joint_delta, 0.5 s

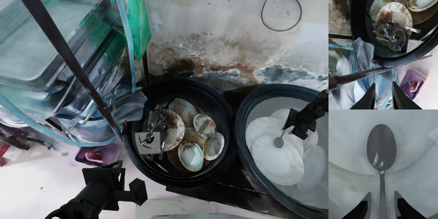R joints -55 -79 88 90 18 37 58, 429 -509 825, -15 14 -98, 64 77 1, 29. L joints -47 20 2 -163 -66 19 67, 251 174 1054, 66 -25 -71, -75 -11 -66, 21. Torso joints -258. Base. Head -3 60. Camera 166 58 1511, 49 -2 -87, -3 -100 0

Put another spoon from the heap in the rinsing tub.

R444470466594414467623501 L500500500500500500500501 B500500500 E501500
